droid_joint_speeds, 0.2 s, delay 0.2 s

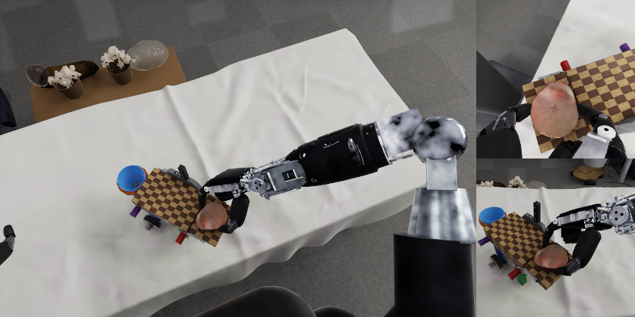R joints -107 -52 110 -106 -66 7 -7, 308 -32 142, -19 57 -80, 94 34 2, 54, tips 28 2 146, 17 77 143, 2 26 75, -14 30 76, -32 34 79. L joints -73 82 -96 -81 18 18 38, 474 379 134, 79 -13 -60, 61 5 79, 36, tips -16 18 141, -5 78 137, 6 33 70, 22 35 69, 39 39 70. Camera 125 -7 764, 41 -18 -89, -39 -92 1

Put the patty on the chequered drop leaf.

[-0.01, 0.00, 0.01, -0.01, 0.02, 0.01, -0.03, 0.34, 0.000, 0.000, 0.000, 0.000, 0.000, 0.000, 0.000, 0.000, 0.000, 0.000, 0.000, 0.000, 0.000, 0.000, 0.000, 0.00, 0.00, 0.00, 0.00, 0.00, 0.00, 0.00, 0.62, 0.000, 0.000, 0.000, 0.000, 0.000, 0.000, 0.000, 0.000, 0.000, 0.000, 0.000, 0.000, 0.000, 0.000, 0.000]
